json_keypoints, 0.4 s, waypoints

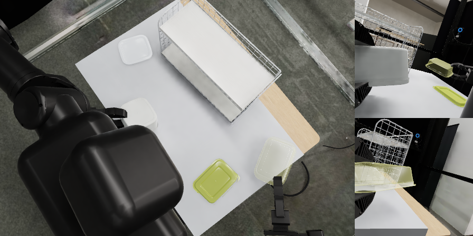R 404 -242 89, 60 80 -6, 22 -24 -95, 44. L 107 225 92, 84 -53 -7, -23 -24 -94, 51. Camera 130 -51 1098, 12 17 -98, 81 -58 0
{"right": {"points": [332.7, -338.5, 96.1, 397.2, -234.9, 119.1, 411.3, -249.9, 58.9]}, "left": {"points": [5.5, 289.2, 100.5, 98.4, 216.6, 58.4, 114.8, 233.7, 125.7]}}

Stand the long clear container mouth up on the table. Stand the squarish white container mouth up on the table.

{"right": {"points": [331.5, -319.4, 109.6, 390.1, -212.0, 120.2, 413.4, -233.5, 77.8]}, "left": {"points": [50.2, 283.3, 110.8, 133.3, 198.7, 75.5, 158.4, 224.7, 124.3]}}
